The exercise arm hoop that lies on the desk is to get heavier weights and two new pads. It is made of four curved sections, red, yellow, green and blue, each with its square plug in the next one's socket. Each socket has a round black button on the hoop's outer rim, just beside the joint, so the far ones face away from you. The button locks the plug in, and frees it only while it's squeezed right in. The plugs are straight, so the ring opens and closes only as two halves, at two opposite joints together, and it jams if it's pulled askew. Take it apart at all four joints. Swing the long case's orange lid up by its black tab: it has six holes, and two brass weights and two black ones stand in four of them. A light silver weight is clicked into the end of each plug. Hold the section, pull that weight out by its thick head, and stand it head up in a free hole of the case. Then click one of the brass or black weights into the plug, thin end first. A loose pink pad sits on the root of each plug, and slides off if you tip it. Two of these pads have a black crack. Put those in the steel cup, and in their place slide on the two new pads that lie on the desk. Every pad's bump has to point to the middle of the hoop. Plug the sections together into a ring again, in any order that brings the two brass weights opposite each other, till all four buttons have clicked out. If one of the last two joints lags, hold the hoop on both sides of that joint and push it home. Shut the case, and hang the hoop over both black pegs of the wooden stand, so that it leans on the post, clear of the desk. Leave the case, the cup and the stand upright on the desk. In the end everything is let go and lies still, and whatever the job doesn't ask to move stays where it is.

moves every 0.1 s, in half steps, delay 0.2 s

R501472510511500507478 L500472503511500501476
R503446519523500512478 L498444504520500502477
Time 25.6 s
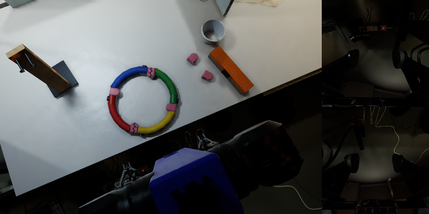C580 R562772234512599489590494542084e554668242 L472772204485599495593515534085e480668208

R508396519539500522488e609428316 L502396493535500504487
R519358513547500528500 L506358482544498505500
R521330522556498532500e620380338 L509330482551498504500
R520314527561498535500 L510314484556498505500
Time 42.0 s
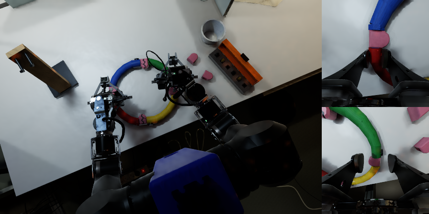C580 R517715310497598519599500513061e553666259 L456725293497597525599500515030e466664228

R499540496
R497532497
R497526497
R497514497
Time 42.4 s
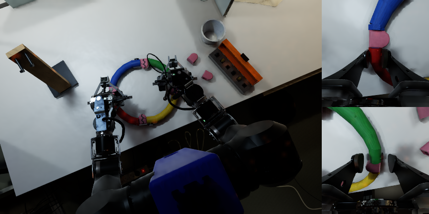C580 R518723310498598518599499513061e551666259 L456725293497597525599500515030e466664228

R496504498
hold
hold
hold
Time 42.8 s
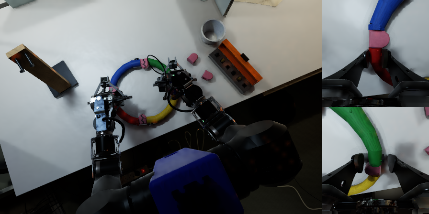C580 R517726309499598517599499513061e551666259 L456725293497597525599500515030e466664228

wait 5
R500498500501498502460
R500496503500498503460
R501498502500500500460
R504500499499498498469
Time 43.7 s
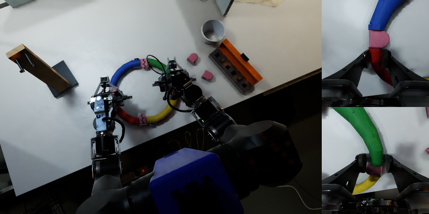C580 R517725310497598518599501514039e550666259 L456725293497597525599500515030e466664228

R506500498499498498470
R503500497499498498471
R505502496499498498471
R503502497
R503502497
R503502497
R503500497
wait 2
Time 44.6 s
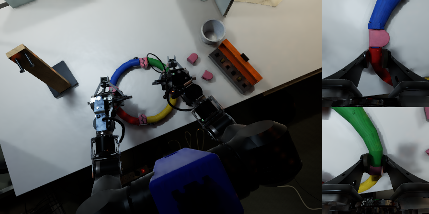C580 R516725310496598518599501513030e550666259 L456725293497597525599499515030e466664228

R503502497
R504502499
R504502499 L497500500
R507500499 L496500498500502500490
R508500501 L493500498
R510502502 L493500498
R507500505 L492500496
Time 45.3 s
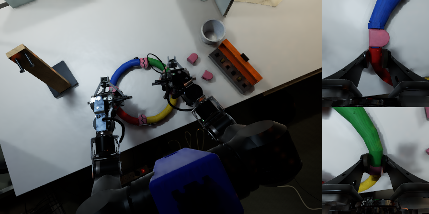C580 R517725310496598517599502514030e551666259 L456725293497597525599499515030e466664228

R508500506 L490500495
R508500506 L491500492e481496493
R506500508 L491500489e481498490
R505498506 L490500485
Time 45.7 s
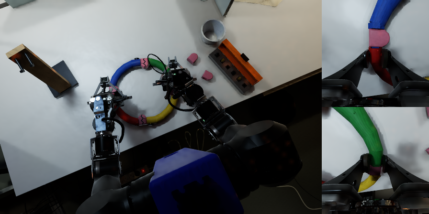C580 R517725309496599516599502514030e551666259 L456725293498597526599499514030e465664228

R504498507 L493502482
R504498507 L493502485
R504498507 L493502485
R504498507 L492502488
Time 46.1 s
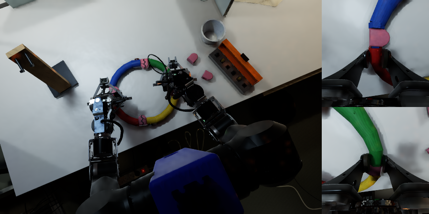C580 R517725309496599516599502515030e551666259 L456725293498596527599498515030e464664226

R502498506 L492502488
R502498506 L492504488
R502498506 L492502488
R502498506 L494502490
R502498506 L494502492
